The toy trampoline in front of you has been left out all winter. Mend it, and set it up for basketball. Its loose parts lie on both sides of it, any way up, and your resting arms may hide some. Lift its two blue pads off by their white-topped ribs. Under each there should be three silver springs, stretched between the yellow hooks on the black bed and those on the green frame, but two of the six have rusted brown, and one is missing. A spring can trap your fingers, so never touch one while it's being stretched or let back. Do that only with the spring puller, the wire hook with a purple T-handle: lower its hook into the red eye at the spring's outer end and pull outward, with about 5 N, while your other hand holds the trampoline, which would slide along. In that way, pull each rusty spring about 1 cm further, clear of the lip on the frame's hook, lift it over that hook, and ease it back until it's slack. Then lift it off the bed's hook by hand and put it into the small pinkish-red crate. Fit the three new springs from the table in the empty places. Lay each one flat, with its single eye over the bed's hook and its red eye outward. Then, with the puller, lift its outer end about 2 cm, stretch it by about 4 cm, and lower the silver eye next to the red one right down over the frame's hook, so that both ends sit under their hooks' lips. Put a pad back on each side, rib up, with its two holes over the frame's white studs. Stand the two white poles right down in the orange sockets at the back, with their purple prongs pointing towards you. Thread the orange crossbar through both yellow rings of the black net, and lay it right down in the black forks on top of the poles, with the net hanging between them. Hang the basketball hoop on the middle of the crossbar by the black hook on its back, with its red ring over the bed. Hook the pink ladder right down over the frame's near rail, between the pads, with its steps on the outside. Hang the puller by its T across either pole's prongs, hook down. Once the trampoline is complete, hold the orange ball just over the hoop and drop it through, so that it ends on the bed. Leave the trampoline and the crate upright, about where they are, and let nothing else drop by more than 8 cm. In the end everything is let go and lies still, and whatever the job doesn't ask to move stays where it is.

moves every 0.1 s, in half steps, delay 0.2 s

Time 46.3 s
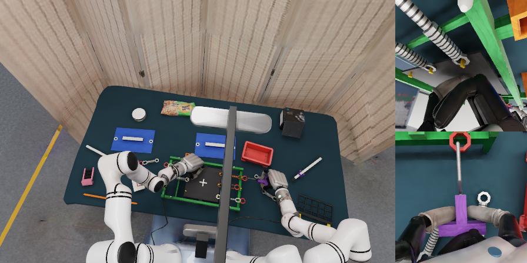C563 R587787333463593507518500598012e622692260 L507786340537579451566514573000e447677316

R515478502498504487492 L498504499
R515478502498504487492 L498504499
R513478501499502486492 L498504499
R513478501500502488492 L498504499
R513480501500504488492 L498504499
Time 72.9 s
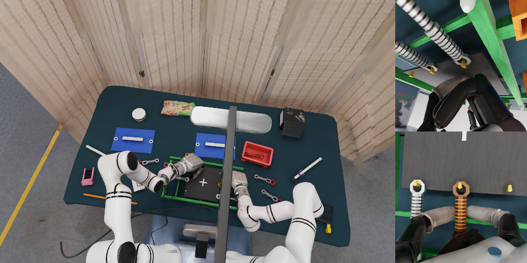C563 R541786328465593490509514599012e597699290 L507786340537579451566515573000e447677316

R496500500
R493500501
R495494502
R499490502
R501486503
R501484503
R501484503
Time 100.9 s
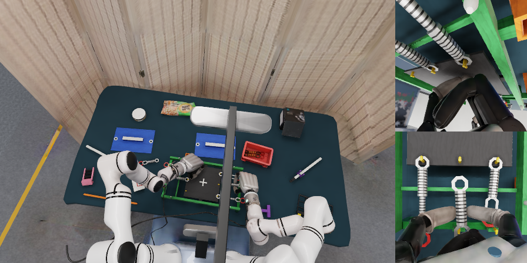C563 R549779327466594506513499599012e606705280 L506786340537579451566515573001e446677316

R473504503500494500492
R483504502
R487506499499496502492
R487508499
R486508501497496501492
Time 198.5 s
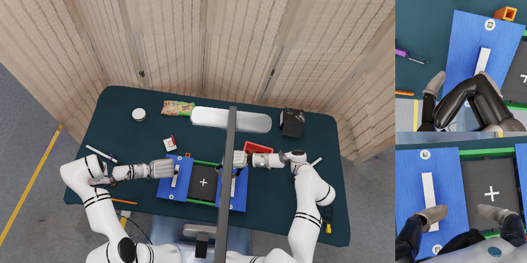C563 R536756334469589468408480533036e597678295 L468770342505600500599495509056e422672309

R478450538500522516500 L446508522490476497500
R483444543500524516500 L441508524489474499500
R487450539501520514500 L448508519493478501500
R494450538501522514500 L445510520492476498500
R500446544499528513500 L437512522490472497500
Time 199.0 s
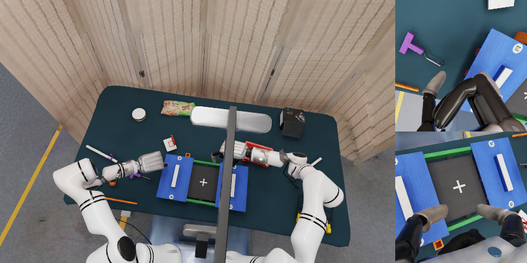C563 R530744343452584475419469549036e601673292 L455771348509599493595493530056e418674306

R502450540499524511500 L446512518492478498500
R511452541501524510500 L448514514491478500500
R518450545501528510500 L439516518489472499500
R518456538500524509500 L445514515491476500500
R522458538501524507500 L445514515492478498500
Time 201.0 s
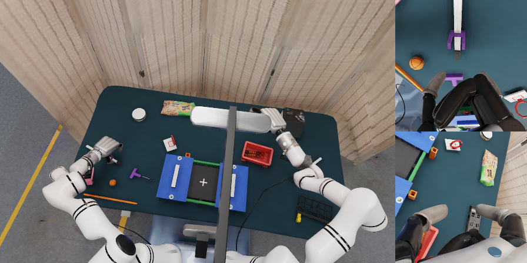C563 R565715376443577529490458590036e613657275 L404780364535591480539505592056e409683299

R562498517500528500500 L472510505494488499500
R557496516500524500500 L477510503496490500500
R557500514500524500500 L485508498
R562506512500528500500 L495504497
R557506509500526500500 L497502498
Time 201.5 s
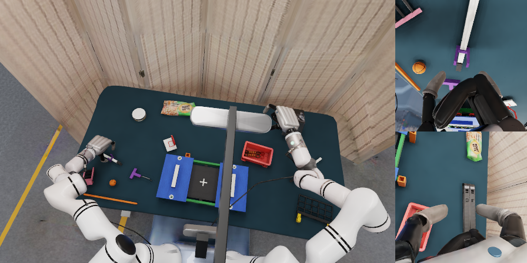C563 R579715380452577541509457590036e612655275 L398781365538590480530508595056e409685299

R556510506500524500500 L497502498
R562516505500528500500 L498502496
R555516504500526500500 L498502496
R551518499500524500500
R559522497499526497500
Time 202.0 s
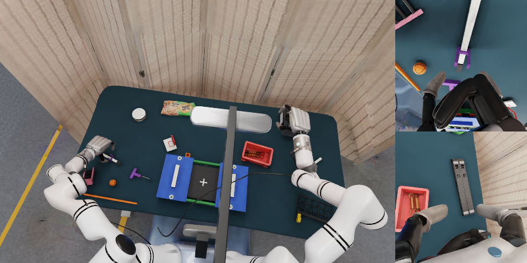C563 R595718382464578551529457586036e611655277 L398782365538590480530508595056e409685299

R555524497498524499500e490508517
R551524495498526499500
R556528490498528499500
R550528489500524500500
R549530486498524499500
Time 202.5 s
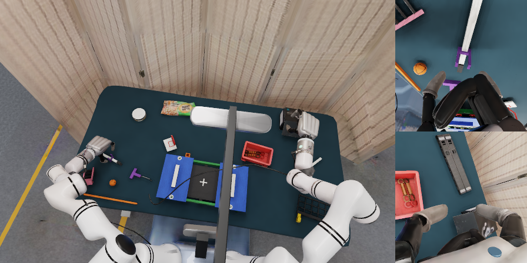C563 R610725380478580557547458577036e609659281 L397782365538590480530508595056e409685299

R554536482497528498500
R548532481497526501500
R542534478497526501500
R547538474498528499500
R539538476497524501500
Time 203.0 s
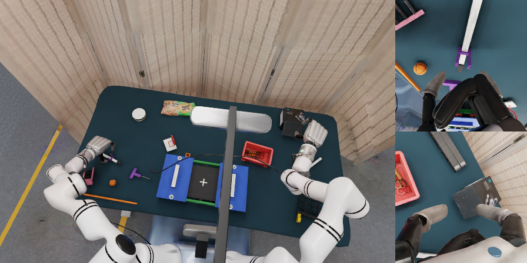C563 R622733376492581558563459566037e608665285 L397782365538590480530508595056e408685299

R536540472497524501500
R539542467497528501500
R535542467496526502500
R530540464496524502500
R531544458496526502500
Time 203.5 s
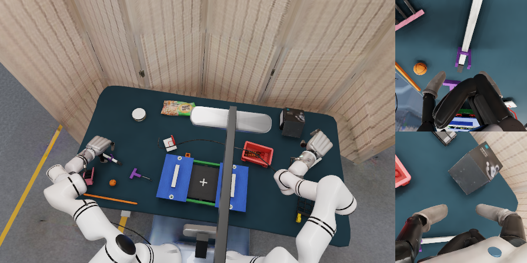C563 R632744368505583556576460552037e606674288 L397782365538590480530508595056e408685299

R527544460495526504500
R524542458495526504500
R522544453495526504500
R518546453494524506500
R514544451494524506500
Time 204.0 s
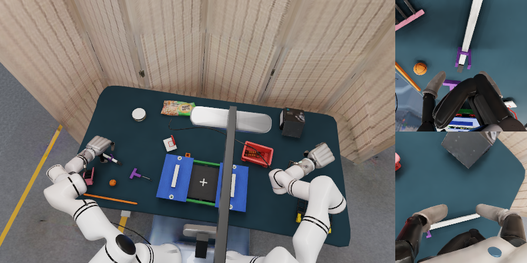C563 R640754357515585550587464535037e603681290 L397782365538590480530508595056e408685299

R512544447494526506500
R510544446494524506500
R505540446493524508500
R503540442493526508500
R500540443493524508500e499532493
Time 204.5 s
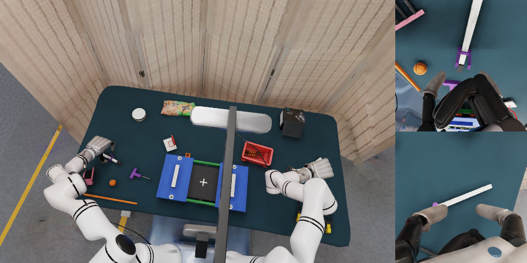C563 R643766343521589541594471516037e602689290 L397782365538590480530508595056e408685299

R497540441492524509500e501530489
R494538437494524510500
R492536438494524510500
R487536438492524509500
R483532437492522509500
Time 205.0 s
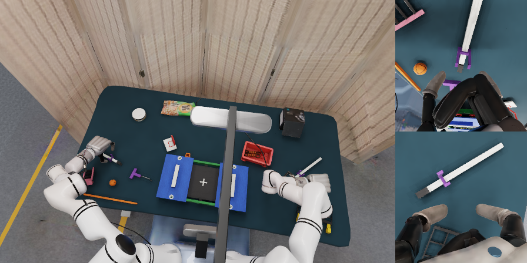C563 R642775329521593532598478499037e602695288 L397782365538590480530508595056e408685299

R481532436493522512500
R479530435492522514500
R475528435492522514500
R472526436492522514500
R471524438492520514500
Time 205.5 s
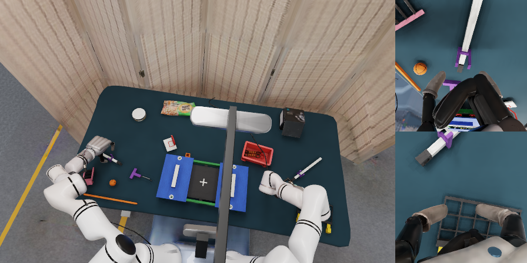C563 R637782313516596521597487482037e603698287 L397782365538590480530508595056e408685299

R470518444493518512500
R474514453494514510500
R479512463495512509500
R487508474497508505500
R488504481497506505500
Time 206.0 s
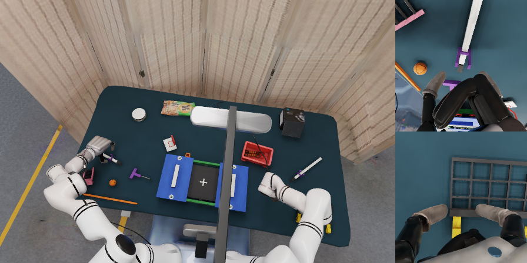C563 R631787300509599514595496468037e604700284 L397782365538590480530508595056e408685299

R486504480497506505500
R489504482498506503500
R492502486498506503500
R491504488500506504500
R491504488500504504500
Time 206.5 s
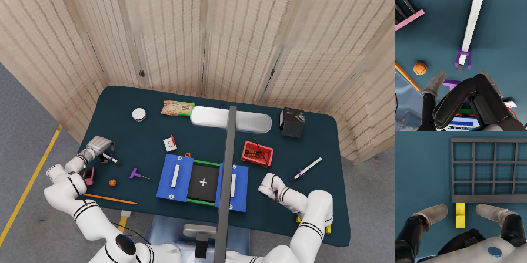C563 R628788296506599511593498464037e605700283 L397782365538590480530508595056e408685299

R493502487498504503500
R494500490
R497500494
hold
hold
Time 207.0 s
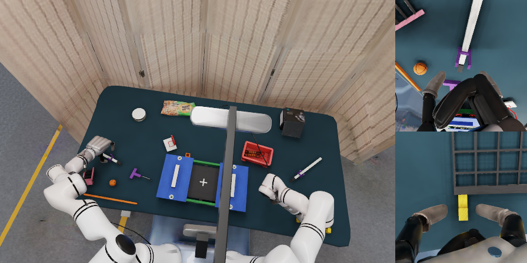C563 R627789294505599510593500463037e606700282 L397782365538590480530508595056e408685299

hold
R498508499
R498518499499502502500
R499528502
R499534502
R498532503
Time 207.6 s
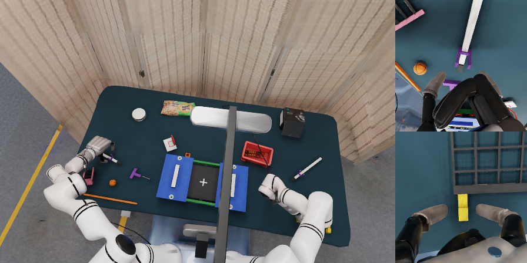C563 R627791294504599510592500461037e605702282 L397782365538590480530508595056e408685299

R498530503
R499520502
R497514501
R501508503500500500478
R499506502500500500478
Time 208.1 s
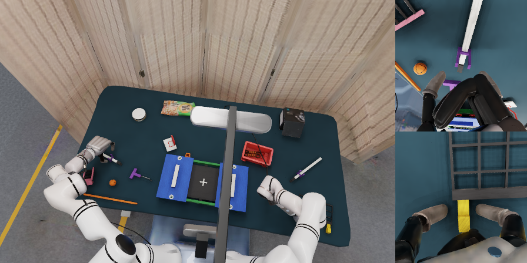C563 R627798294504599510592500461034e602706282 L397782365538590480530508595056e408685299

R499502502500500500472
R499502502500500500484
R499502502500500500491
R499502502502498501491
R499500502500500500491
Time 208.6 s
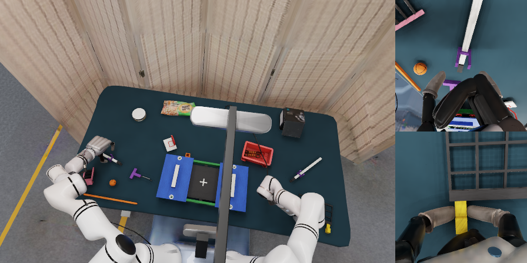C563 R627798294504599510592500461013e602707283 L397782365538590480530508595056e408685299

hold
hold
hold
hold
R500482500
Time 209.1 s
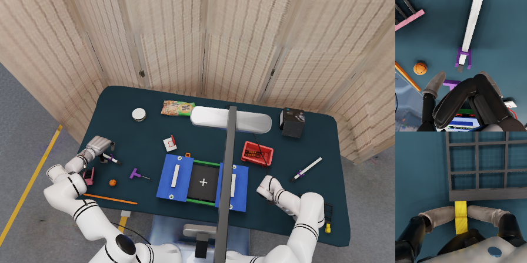C563 R627798294504599510592500461013e602706283 L397782365538590480530508595056e408685299

R500466500
R505454498
R505454498
R505472498
R505488498
R503496499
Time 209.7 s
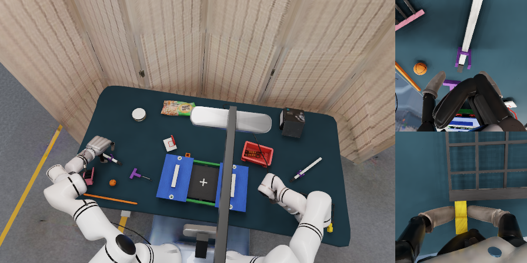C563 R627790294504599510592500461013e605702283 L397782365538590480530508595057e408685299

R505496498
R505496498
R503498499
hold
hold
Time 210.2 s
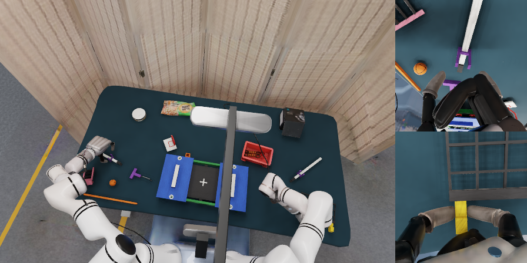C563 R627790294504599510592500461013e606700282 L397782365538590480530508595057e408685299

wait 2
R502494501502490501492
R504490505503480499492
R512484507504470498492
R511480509504464498492
R511478509503464499492
R510480510503462499492
